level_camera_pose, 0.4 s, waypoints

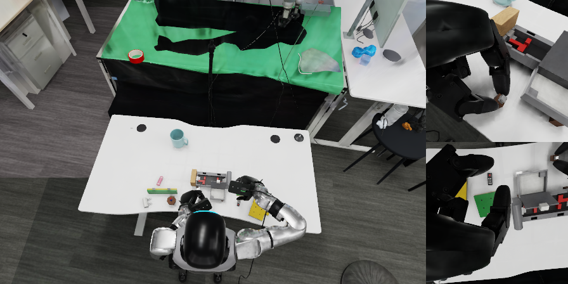R 125 1086 367, -49 80 -35, -25 26 93, 27, tips -10 66 131, -8 103 129, -48 45 63. L -29 1230 373, 53 85 -2, -8 2 -100, 11, tips 6 -82 128, 8 -96 128, -40 -46 63. Camera 1255, 1 86 51, 100 -2 0
R531771342451580465475526593027t500500500i500500500m500500500 L493808343553585498492502400011t500500500i500500500m500500500

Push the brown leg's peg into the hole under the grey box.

R531771342451580465475526593034 L493809343554584497492502400000
